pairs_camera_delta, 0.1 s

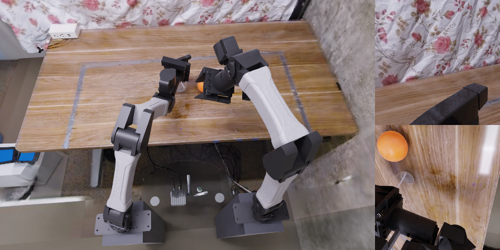R 34 -123 766, -33 15 93, -6 98 -17, 56. L -29 -268 1002, 27 -86 44, 96 26 -7, 59. Camera 873, 0 -47 -88

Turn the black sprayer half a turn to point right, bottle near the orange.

R: position x=+2 y=-3 z=-4 rotation rx=+1.0 ry=+0.0 rz=-1.1 grip=-1 | L: position x=+2 y=+24 z=+52 rotation rx=-8.2 ry=+2.1 rz=+1.2 grip=-1
